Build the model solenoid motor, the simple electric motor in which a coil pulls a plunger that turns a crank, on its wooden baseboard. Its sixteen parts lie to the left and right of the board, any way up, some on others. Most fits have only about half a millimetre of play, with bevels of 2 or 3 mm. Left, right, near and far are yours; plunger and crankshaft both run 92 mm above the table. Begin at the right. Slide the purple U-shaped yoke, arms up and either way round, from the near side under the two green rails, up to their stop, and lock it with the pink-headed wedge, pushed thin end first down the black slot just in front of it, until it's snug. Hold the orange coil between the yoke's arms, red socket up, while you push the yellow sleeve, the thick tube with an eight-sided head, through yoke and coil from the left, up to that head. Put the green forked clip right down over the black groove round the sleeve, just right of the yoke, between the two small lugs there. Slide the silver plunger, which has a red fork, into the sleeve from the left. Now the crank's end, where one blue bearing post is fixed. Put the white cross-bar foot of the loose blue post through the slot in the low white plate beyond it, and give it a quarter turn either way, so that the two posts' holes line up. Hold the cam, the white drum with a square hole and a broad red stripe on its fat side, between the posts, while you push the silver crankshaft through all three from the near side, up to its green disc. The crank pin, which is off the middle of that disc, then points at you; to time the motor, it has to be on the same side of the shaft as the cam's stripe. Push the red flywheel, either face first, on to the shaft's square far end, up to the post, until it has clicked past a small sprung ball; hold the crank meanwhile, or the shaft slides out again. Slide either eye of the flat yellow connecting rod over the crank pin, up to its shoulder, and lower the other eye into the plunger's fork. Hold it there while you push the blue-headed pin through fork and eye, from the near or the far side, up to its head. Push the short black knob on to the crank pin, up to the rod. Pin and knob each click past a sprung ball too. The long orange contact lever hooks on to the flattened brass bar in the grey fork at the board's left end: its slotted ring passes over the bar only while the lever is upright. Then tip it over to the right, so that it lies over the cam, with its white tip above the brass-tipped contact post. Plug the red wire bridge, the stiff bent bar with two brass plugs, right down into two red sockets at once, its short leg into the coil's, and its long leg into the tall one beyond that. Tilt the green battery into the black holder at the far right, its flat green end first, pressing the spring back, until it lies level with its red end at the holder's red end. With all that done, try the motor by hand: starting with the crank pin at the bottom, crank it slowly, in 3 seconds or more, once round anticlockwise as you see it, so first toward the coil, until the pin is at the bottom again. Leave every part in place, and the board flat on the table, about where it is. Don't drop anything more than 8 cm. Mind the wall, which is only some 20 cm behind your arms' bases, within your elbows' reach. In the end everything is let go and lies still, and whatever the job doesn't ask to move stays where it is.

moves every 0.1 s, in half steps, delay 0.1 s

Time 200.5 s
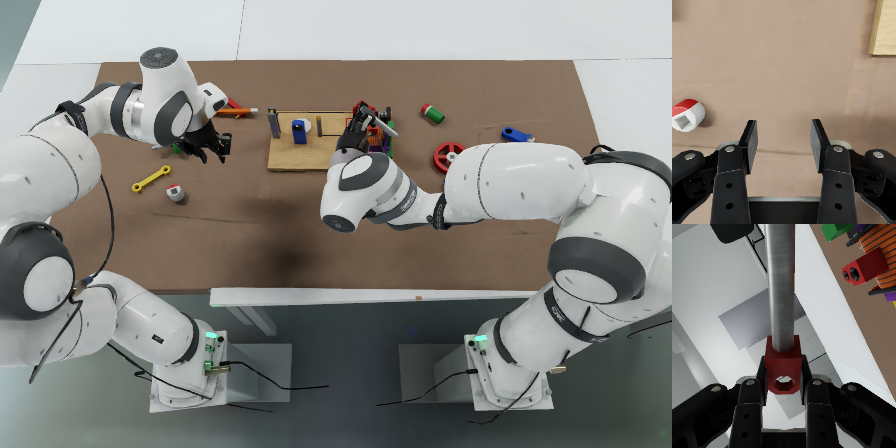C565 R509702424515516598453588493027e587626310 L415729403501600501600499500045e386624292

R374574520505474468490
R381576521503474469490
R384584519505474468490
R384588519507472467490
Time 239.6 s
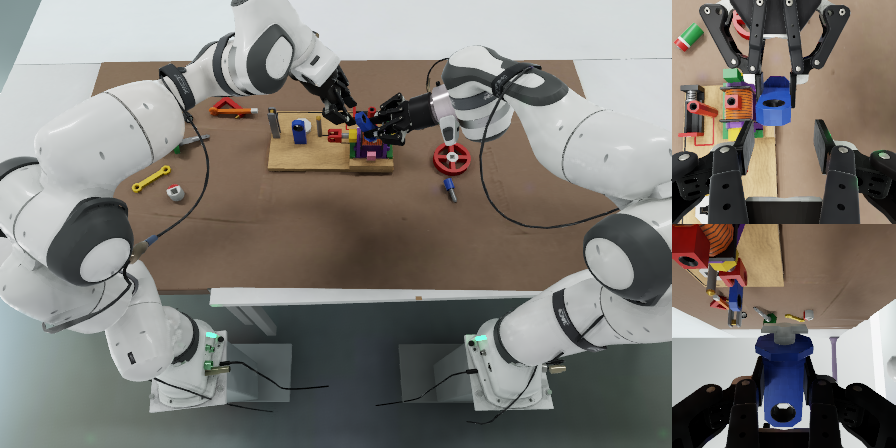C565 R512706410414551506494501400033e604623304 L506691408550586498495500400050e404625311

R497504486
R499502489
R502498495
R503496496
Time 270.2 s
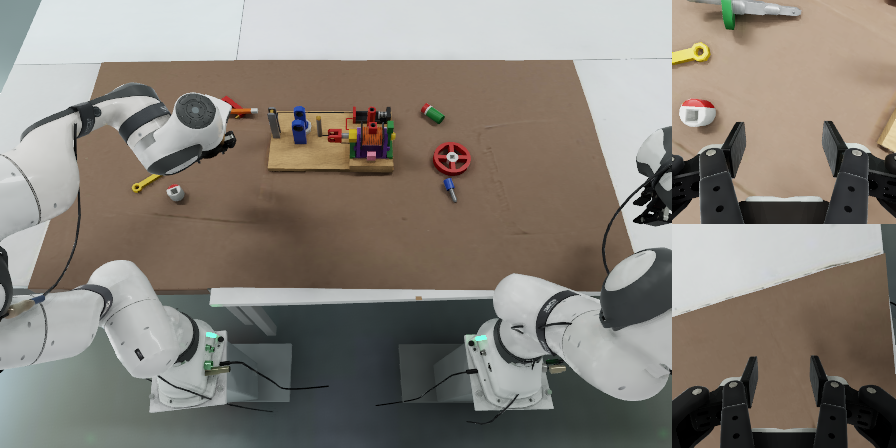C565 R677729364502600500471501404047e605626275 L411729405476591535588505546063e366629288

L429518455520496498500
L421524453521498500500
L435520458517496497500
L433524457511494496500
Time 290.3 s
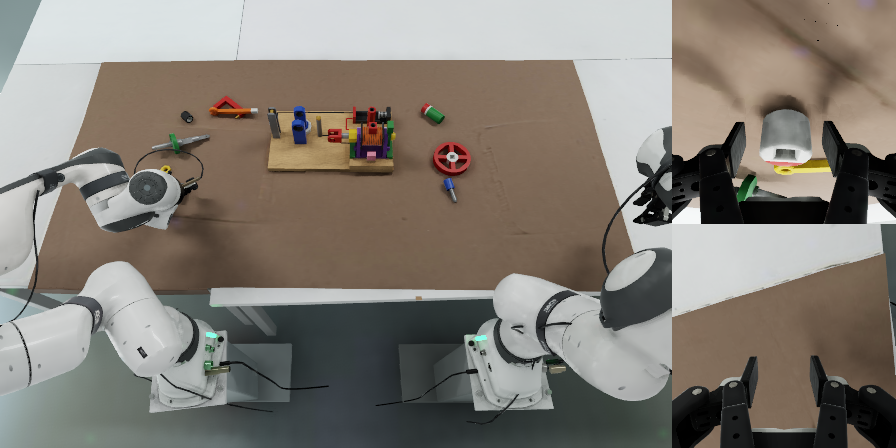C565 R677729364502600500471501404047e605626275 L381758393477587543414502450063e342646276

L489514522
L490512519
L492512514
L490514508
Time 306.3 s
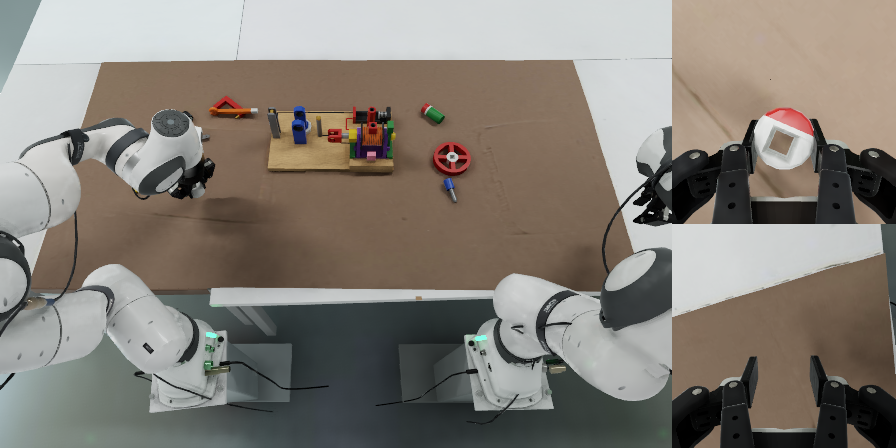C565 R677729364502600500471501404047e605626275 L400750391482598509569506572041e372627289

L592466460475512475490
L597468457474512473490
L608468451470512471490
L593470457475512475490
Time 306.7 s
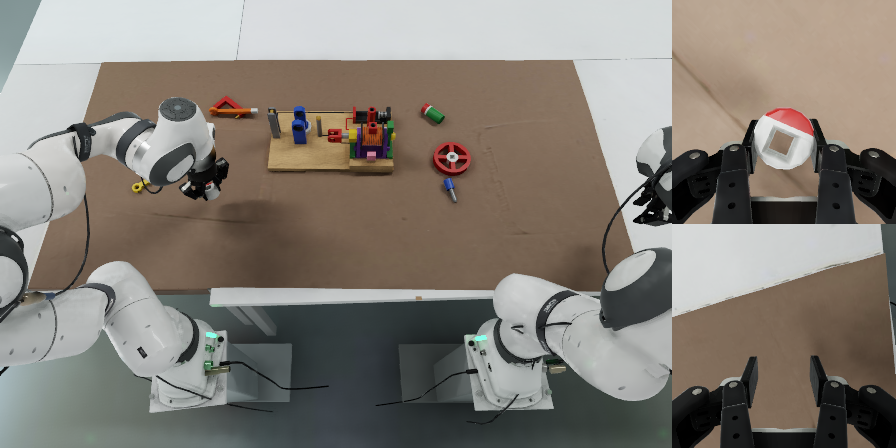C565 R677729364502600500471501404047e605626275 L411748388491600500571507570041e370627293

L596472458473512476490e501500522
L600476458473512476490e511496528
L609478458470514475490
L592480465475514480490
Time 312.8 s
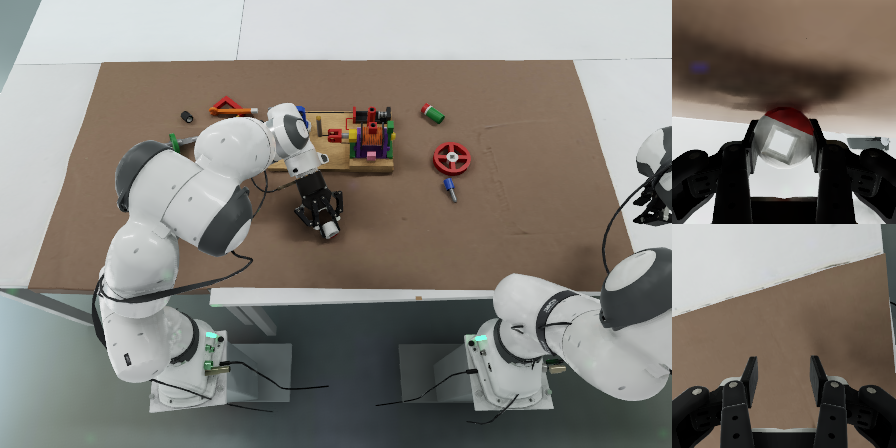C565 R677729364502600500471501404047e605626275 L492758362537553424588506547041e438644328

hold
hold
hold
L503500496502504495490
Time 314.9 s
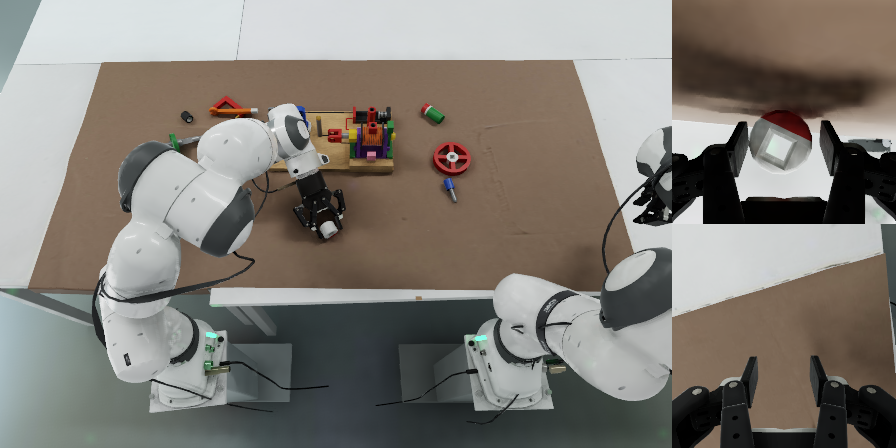C565 R677729364502600500471501404047e605626275 L492759362536554424588506546059e439644328

L500494500
L498494501
L497494499
L497496499
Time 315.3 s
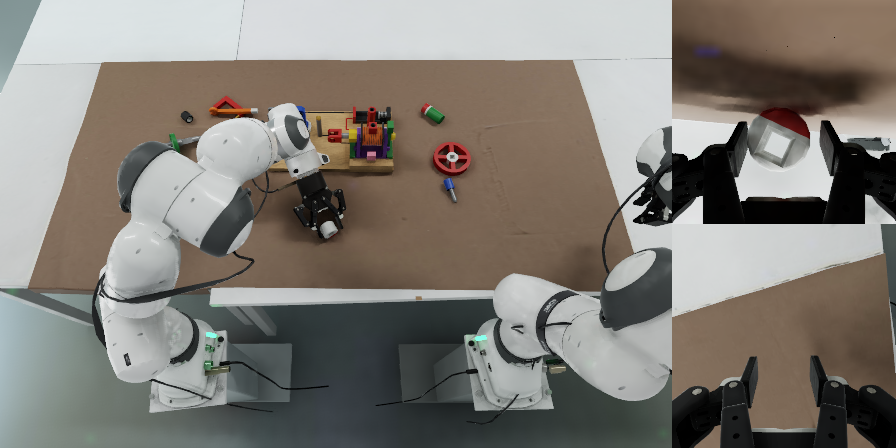C565 R677729364502600500471501404047e605626275 L492758362537554424588506547059e439644328

hold
L496500497
L496502497
L496502497
L496502497
hold
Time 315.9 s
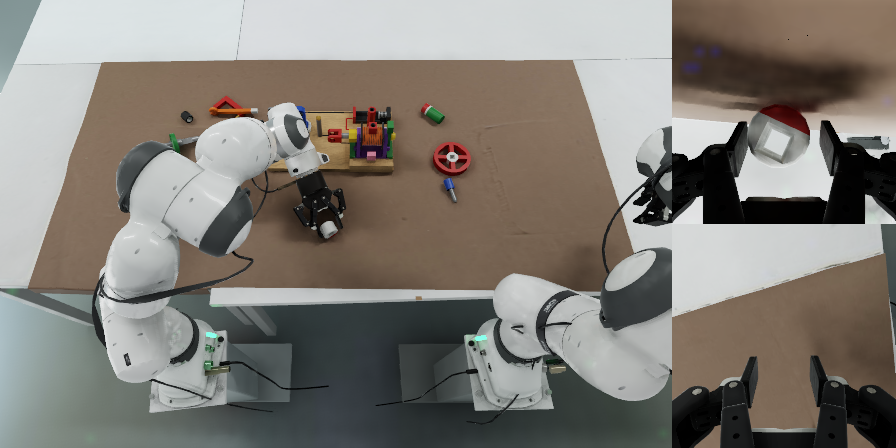C565 R677729364502600500471501404047e605626275 L492758362537553424588505547059e439644328

hold
hold
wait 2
R475500500500484500500 L492486518
R447502500500468500500 L484474537
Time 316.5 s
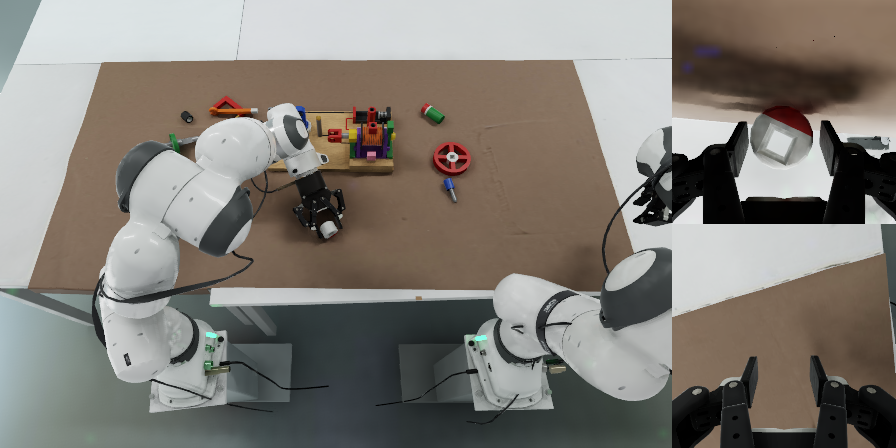C565 R677729364502600500472501404047e605626275 L492758362537553424588506547059e438644328

R419502499500456500500 L463460548500496504500
R395502497500452500500 L444452556503492510500
R404496492502460499500 L446460546504494511500
R400492485503464498500 L435462527504488516500
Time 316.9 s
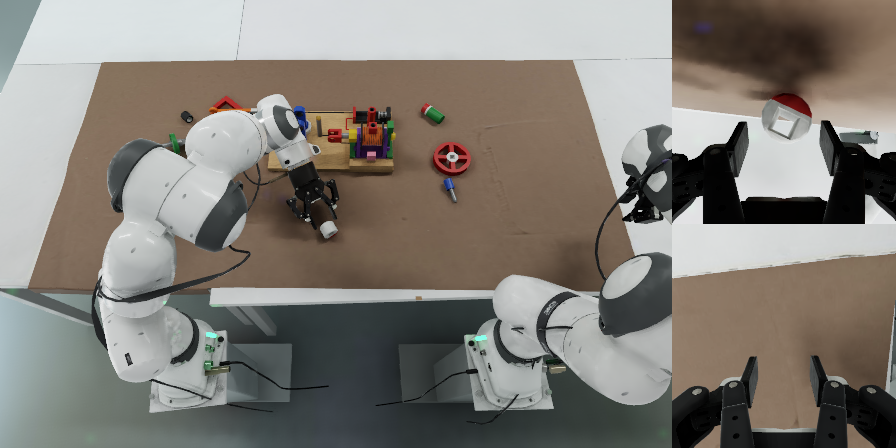C565 R669731366501600499491499400047e604626273 L487753368541554426586506551059e435642329

R400490480503464498500 L423468511506484519500
R399490479503464498500 L417474498505480522500
R393492480503462498515 L410476495508476523500
R389492482503462498515 L410474495510476522500
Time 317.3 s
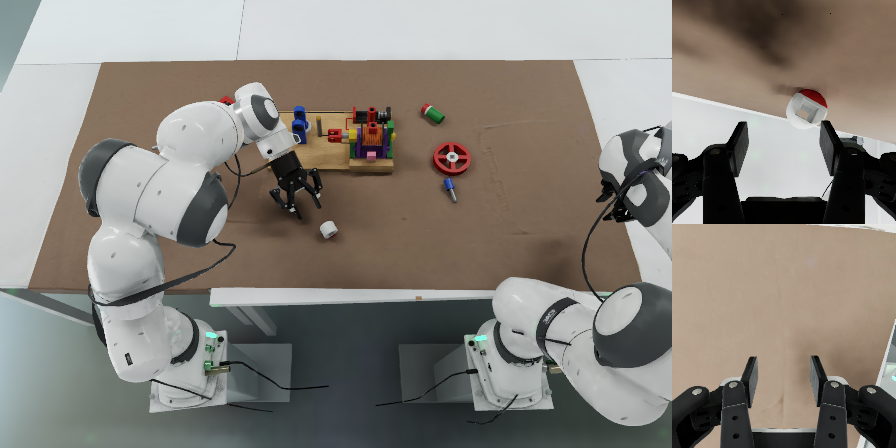C565 R657730366501600499509499400048e602629266 L477749373543558431579512560059e427637327

R386494481503462498513 L409472498511476524500
R411494481503472501500 L434478496510482517500
R410496482503474501500 L436478501509482516524
R405496482504472503500 L431480508510482517524
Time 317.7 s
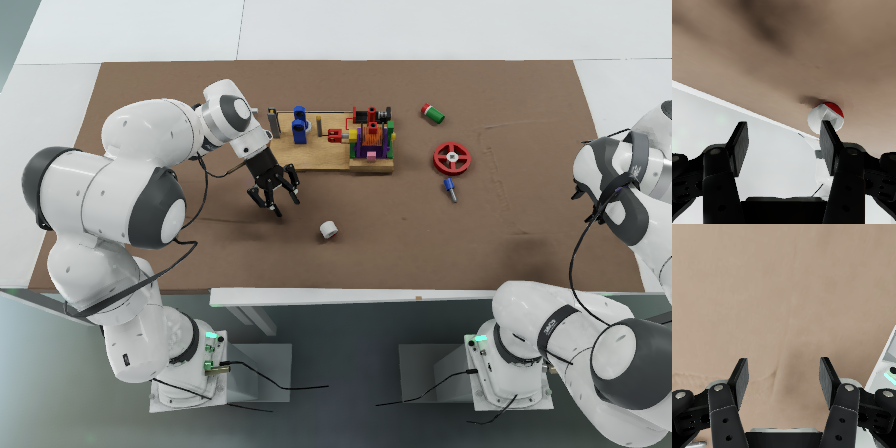C565 R644730366502600499526499403062e602632258 L464745373546564439569518570059e414630321

R394496483503470501500 L419480515511480519523
R410496482503474501500 L435480515509484516510
R407496481503474501500 L435476518511484515500
R404496480504474503500 L429476524511482515500
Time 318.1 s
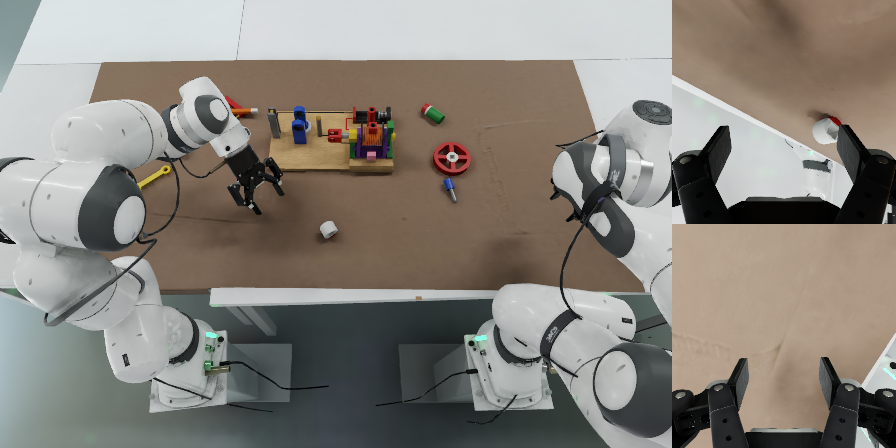C565 R632730367502600499539498408062e604635254 L453743375546570445560521577083e401627317

R395498481504472503500 L418476530512480518500
R413498480503476501500 L430478527510482513500
R413498480504476500500 L428476531510482513500e436496463
R410498479503476501500 L425476535511480515500e446498461
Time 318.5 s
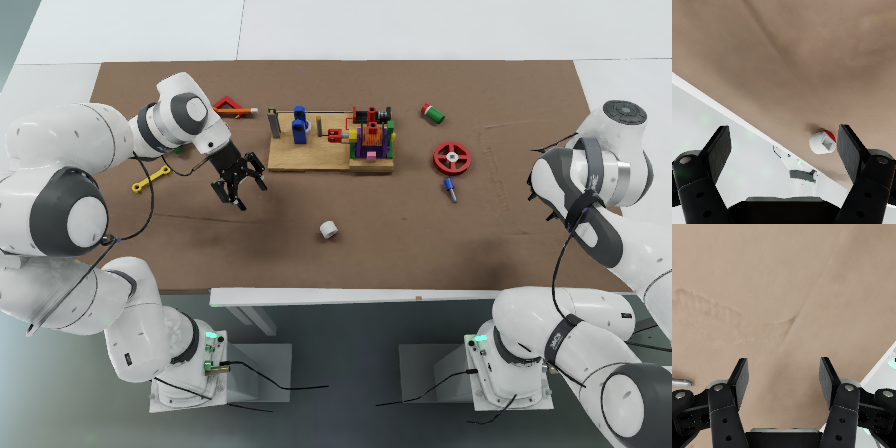C565 R619730367502600499551499414062e607636251 L442741378546574451551523583083e390625312

R401498478503474501500 L416480542513478520500
R418498477503478501500 L432482538511484516500
R418498477503478501500 L432480538511484516500
R417498478503478501500 L428482543511482519500
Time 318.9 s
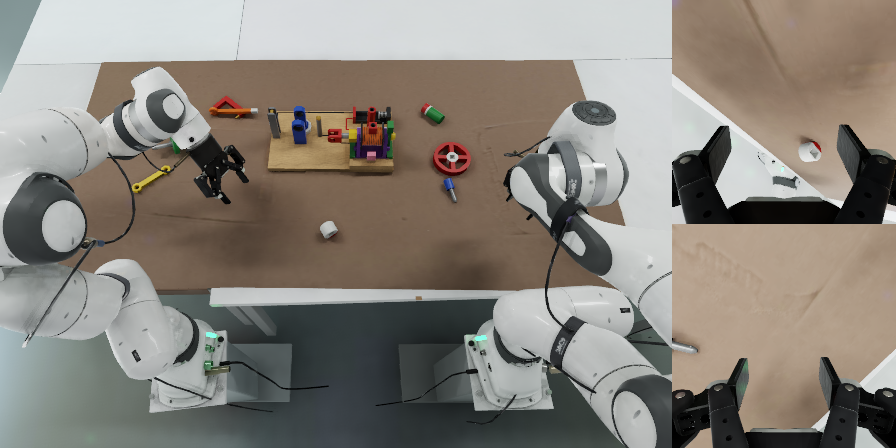C565 R606730367502600500561499421062e610637251 L431739382546578458540524588083e384625308

R406498479503474501500 L417482548512478521500
R422498479503480501500 L432482542511484519500
R421500482503480501500 L430480546511482519500
R417500487503480501500 L426478553512482521500
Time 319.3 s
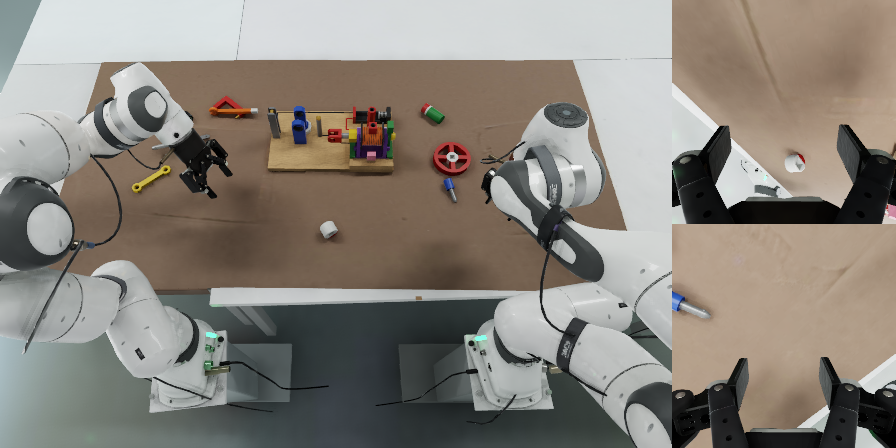C565 R594730366501600500571499429062e614637251 L421738387544583464529524592083e381625305

R407500490503476501500 L416478563513478523500
R423502493502480499500e511492515 L430478555511484519500
R420502496500480500500e506484527 L427478559509482520500
R417504498499480498500 L423480563510482522500
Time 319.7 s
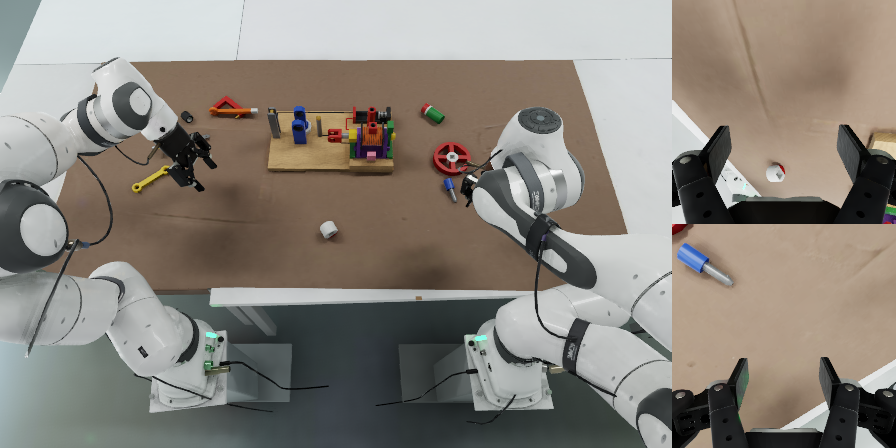C565 R582730365501600501579500438062e617636253 L411737392541586471518523596083e379625304

R406504500499476498500 L414482571510478526500
R420504501497478499500 L425486562508482523500
R418504500498478501500 L422490566509482525500
R413504500498476501500 L419496573508480527500
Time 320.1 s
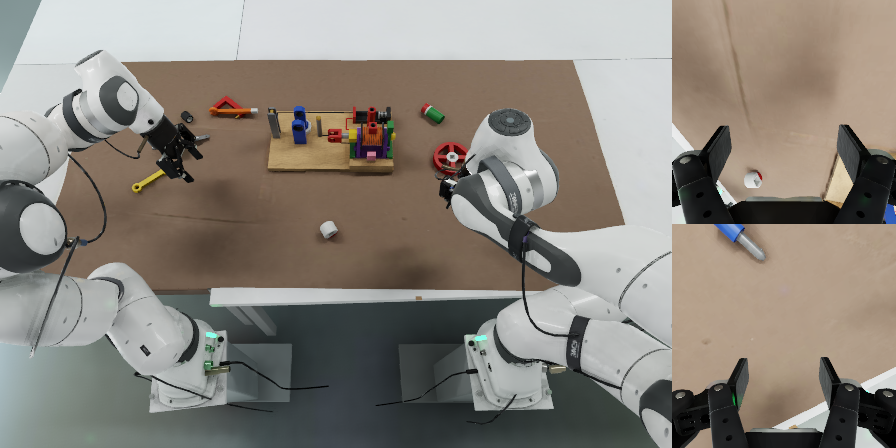C565 R570731365501600502585500447062e616633258 L402735398539590479506520598083e379625303

R403504499498474501500 L411498582508478530500e548498542
R421504498497478499500 L421500572506482527500
R418504497497478499500 L423506575505482529500
R415506499498476501500 L426508580504480532500
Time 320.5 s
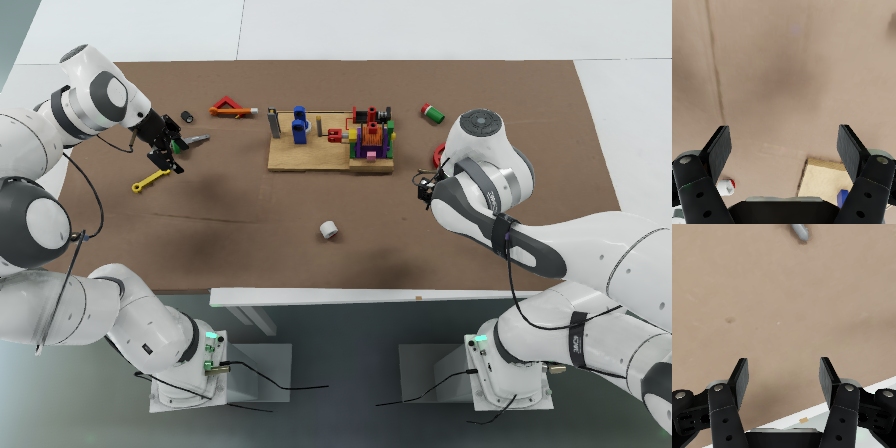C565 R558731365501600502591500458062e615630265 L393734405535593487493517598083e381625304

R403506499498472501500 L425510588504478532500
R420504496498478501500 L437508576503484530500
R417504498497478499500 L441512579503482530500
R414506498498476501500 L443514582503480530500
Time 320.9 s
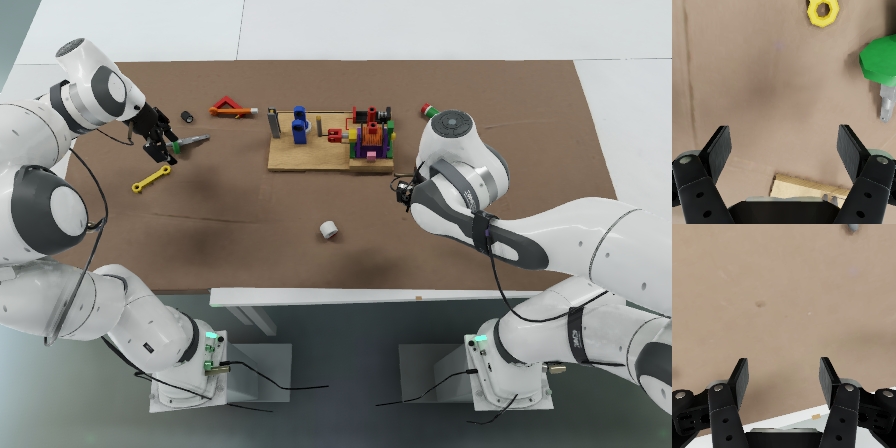C565 R546732365501600502595500470062e612627273 L386735413527596493481513597083e385625309

R403506499498472501500 L440514590505476529500
R420506496498476501500 L448512579503482526500
R418506497497474499500 L456514577502482524500
R415506499497472499500 L463516578504482523500
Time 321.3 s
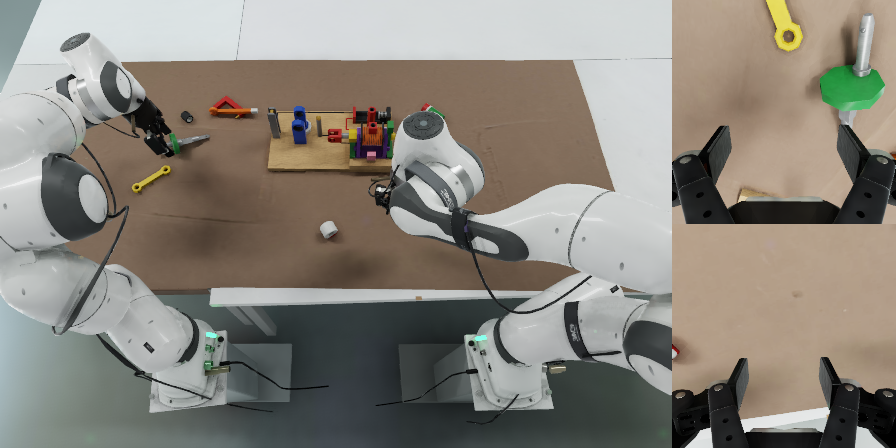C565 R534733365500600501598500482062e608624280 L380737421519598497469509595083e390626314

R407506501500470500500 L465518581505482525500
R423506502500476500500 L471514571503486521500
R421510503501472497500 L476518564502488520500
R421510505501468497500 L481522561503490517500
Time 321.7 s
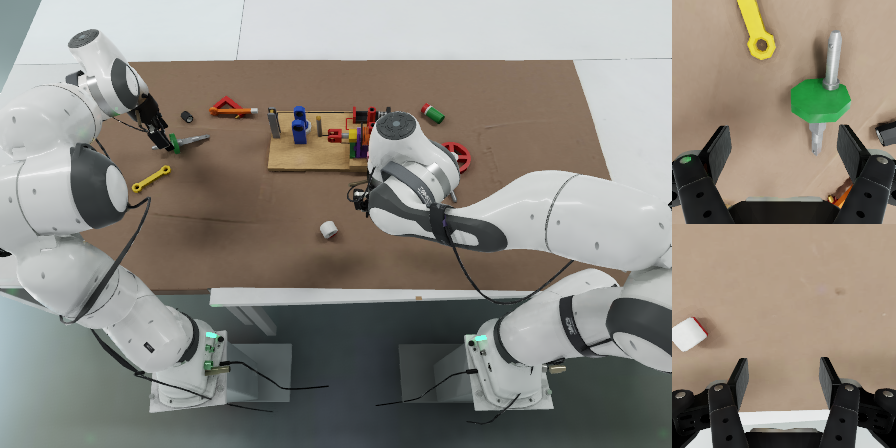C565 R521734364499600500600501495062e603623288 L377740427512599500460505592083e395627320

R414510507503464496500 L482526558503490517500
R409514509504460495500 L487532551503494514500
R405516510504458495500 L489534543502498512500
R417516512504462495500 L491532537501500511500
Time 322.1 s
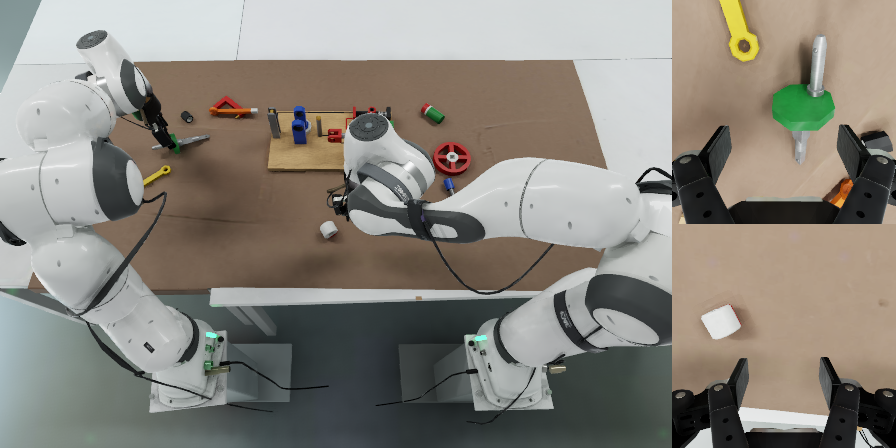C565 R508736364498600498599502513062e597623297 L376743431508600502455502589083e399629324

R422518512504462495500 L492522532500502509500
R432518513505462497500 L491514530499502507500
R440516511505464497500 L493506529501504506500
R453518510505470497500 L491502530501504506500
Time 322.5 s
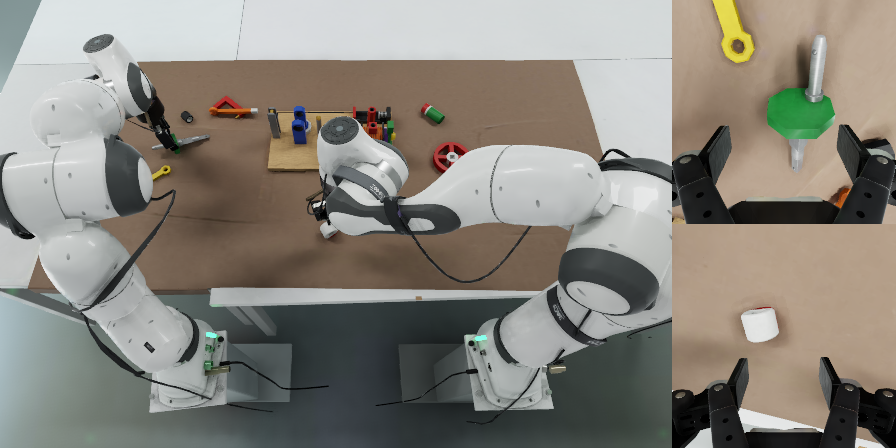C565 R497739364499600498595502531062e590625306 L376746432507600501454502589083e401630327

R464518509507474496500 L493502529501504506500
R474518510507480496500 L494502531501504506500
R480516509507482496500 L494504526501506506500
R489514509507488496500 L495506519499506507500
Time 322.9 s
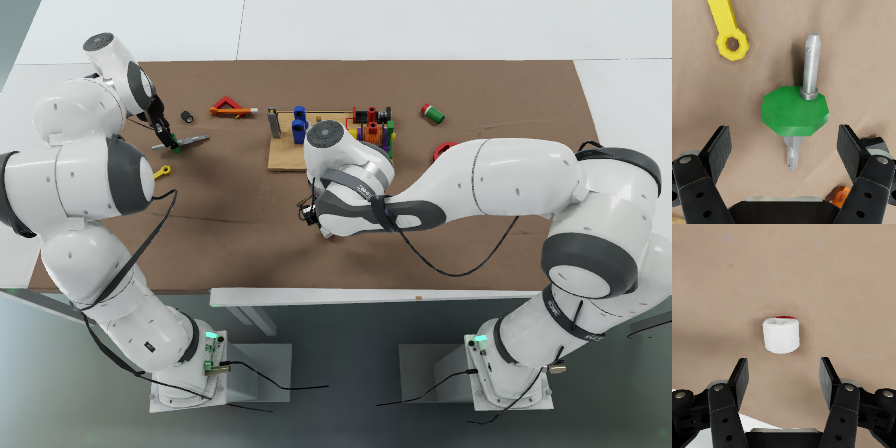C565 R491743364499600497591502542062e586627311 L375746433507600502454501589083e402630328

R495514507507492496500 L494506510
R499514507508494498500 L496504505
R500514509508496498500
R502512508508496498500 L500496496
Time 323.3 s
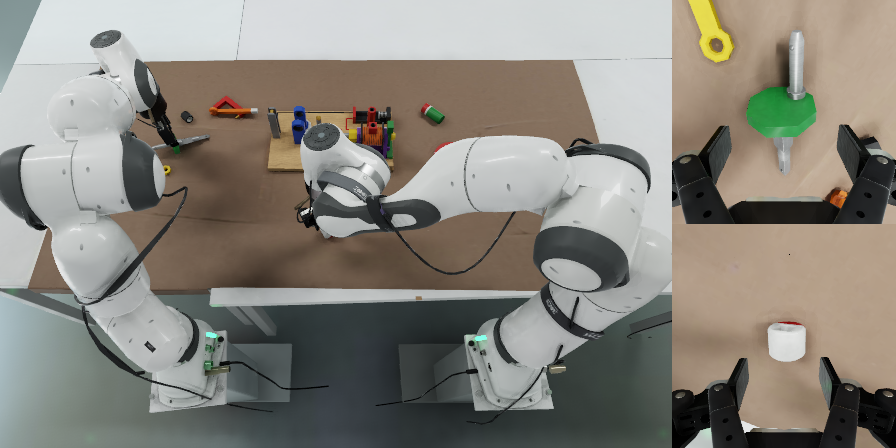C565 R489745364499600496589503545062e584628313 L375747436503600502456500590083e404632331

R506508506509496495500 L502494495
R506504506509496495500 L502494495
R507500505509498495500 L504494495
R505496504508498498500 L504494495
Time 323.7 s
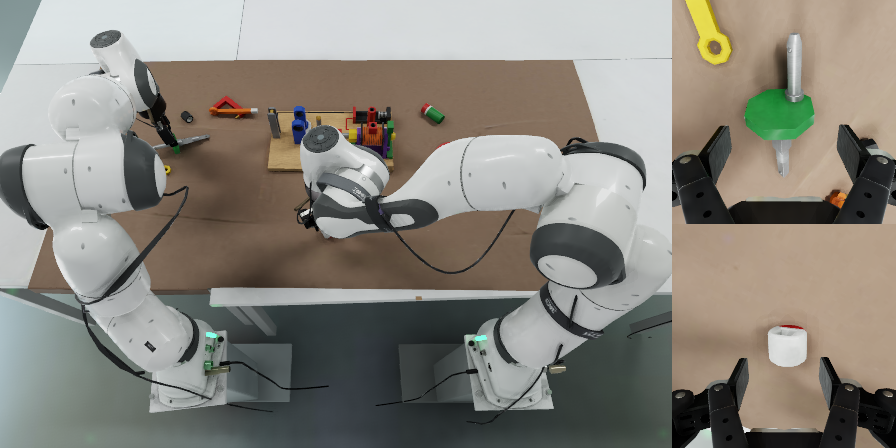C565 R489747365499600496589503545062e583628314 L374747436503600502456500590083e404632331

R505496504508498498500 L504494495
R506496506508498498500 L504494495
R506496503507500496500 L504494495
R505496502505502497500 L504494495
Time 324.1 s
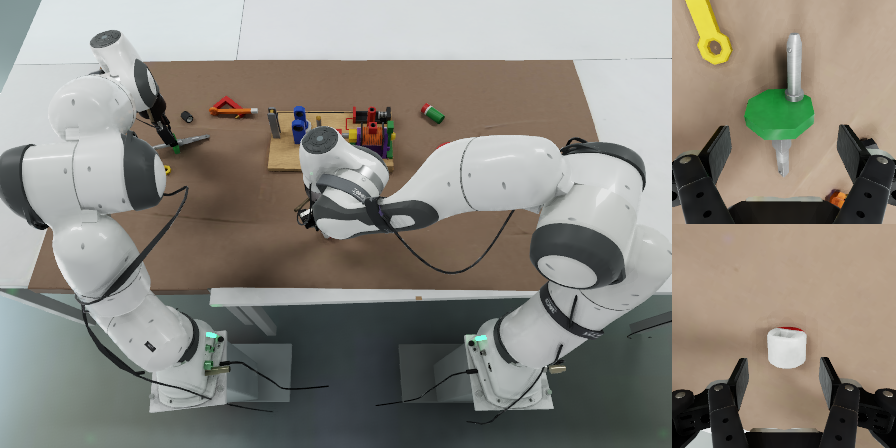C565 R489747365499600498588502547062e583628314 L374747436503600502456500590083e404632331

R505496502 L503496494
R504496500 L503498494
R507496501 L502502492
R507496501 L502504492
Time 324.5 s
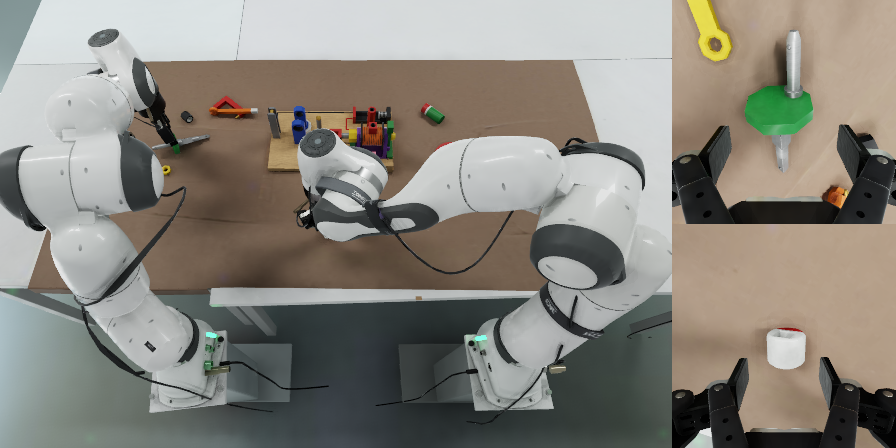C565 R489747365500600500589500546062e583628314 L375746436504600502456500590083e404632330

R507496501 L501504493
R506496499 L500504496
R505496497
R505498497
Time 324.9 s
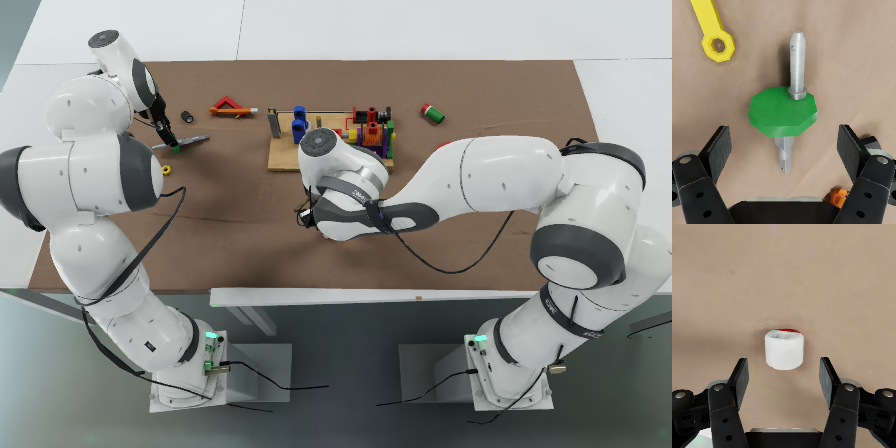C565 R489747366500600500589500546062e583628314 L375747435504600502456500590083e404632330

R503498498
hold
hold
hold
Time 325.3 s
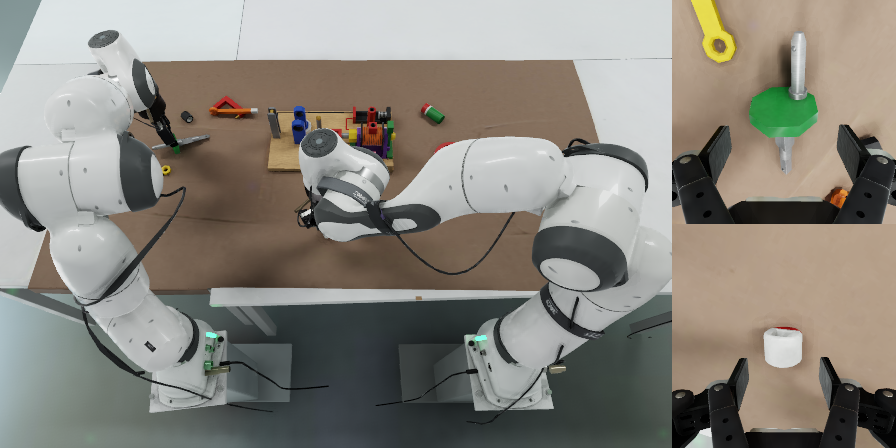C565 R490746365500600500589500546062e584628314 L375747435504600502456500590083e404632330

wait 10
R498518501500504500500 L500516500
R498532501500508500500 L500530500
R497542502500510500500 L501540502
R493540504501508502500 L501536506
R489542504 L503538510
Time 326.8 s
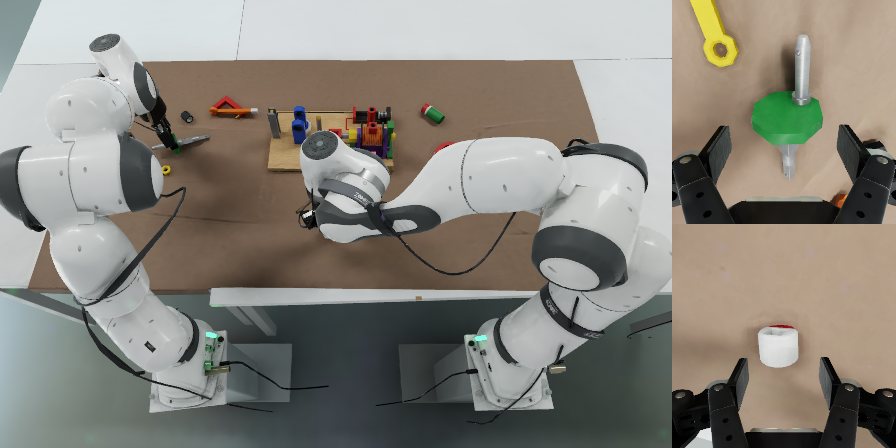C565 R491748365502600500591499542062e583628314 L374749434504600501456500590083e404632330

R487538505 L503536514
R487536505 L502538515
R487536505 L498540517
R488536502 L496542518
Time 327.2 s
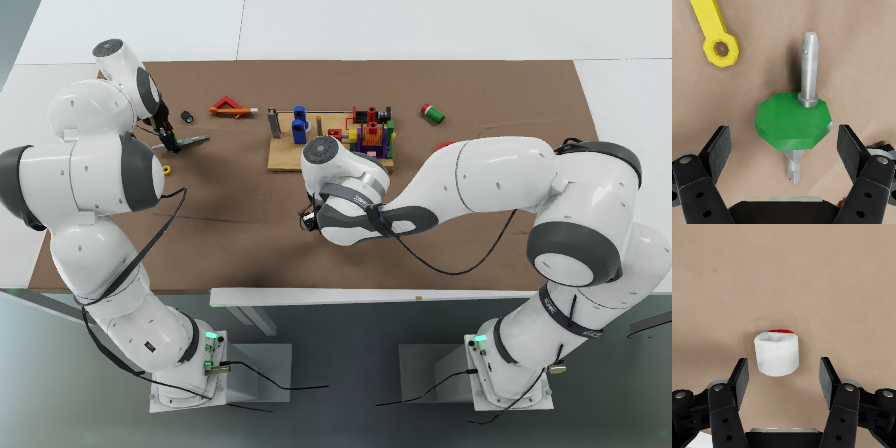C565 R491752365501600500591499541062e582629315 L375751433504600502457500590083e404632330

R488536502 L496544518
R488532502 L494540517
R486524503 L494534517
R487520505 L491528517
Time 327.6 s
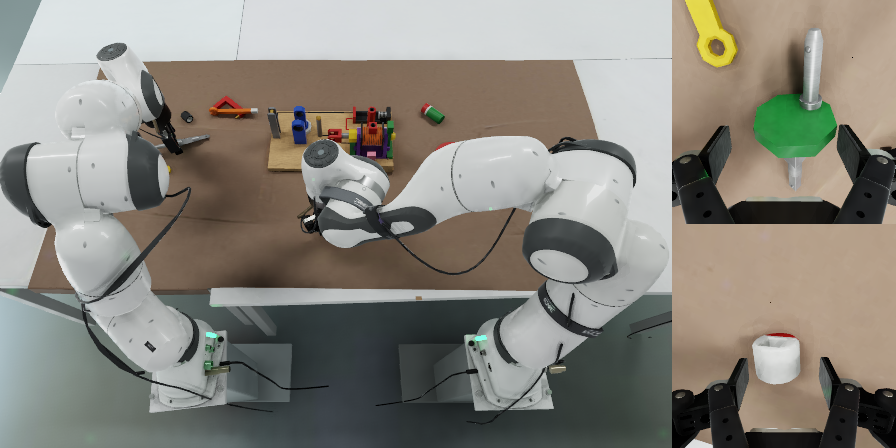C565 R491755365502600500591499541062e581629317 L376754434504600502457500590083e405633332

R487516505 L494524517
R487514505 L494522517
R487514505 L493520516
R490514503 L494514515
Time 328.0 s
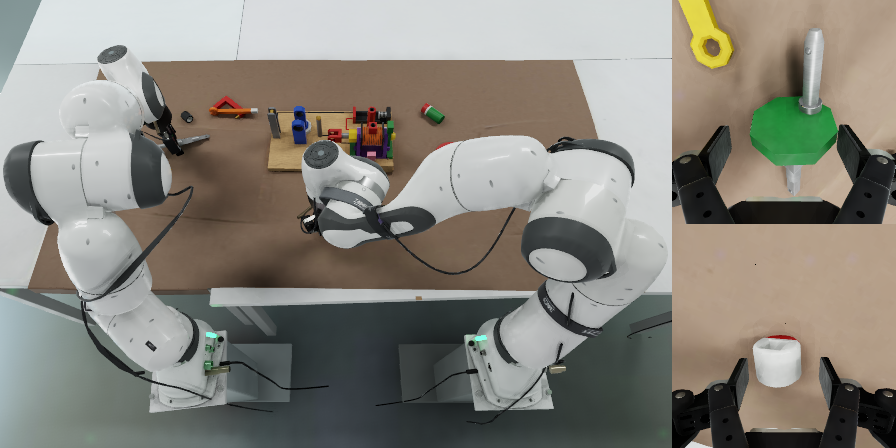C565 R491756365501600501591499541062e581630317 L376756434505600502456500590083e406634333

R492510502 L496506514
R496506500 L499498510
L500494504
R498496501 L502494499
